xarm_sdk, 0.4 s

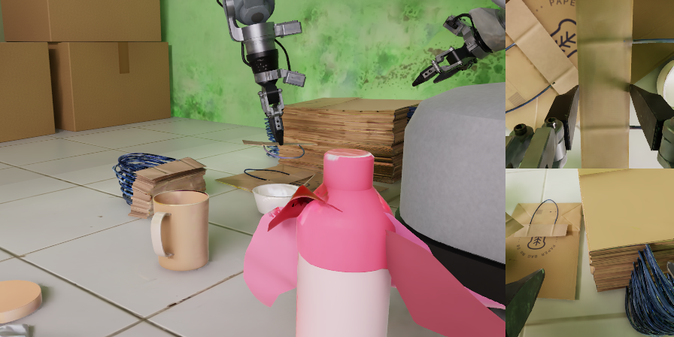R 293 -211 234, 79 12 -60, 16 -99 2, 101. L 463 54 117, -17 -12 -98, -85 53 8, 44. Camera -418 817 325, 77 -60 -23, -62 -79 0
right.set_servo_cartesian([292.7, -210.8, 233.8, 178.5, -53.2, 10.5])
right.set_gripper_position(850)
left.set_servo_cartesian([463.4, 53.8, 117.2, 175.5, -11.0, -121.0])
left.set_gripper_position(365)

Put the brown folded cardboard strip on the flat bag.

left.set_servo_cartesian([446.0, -4.7, 80.8, 176.1, -11.9, -91.7])
left.set_gripper_position(269)
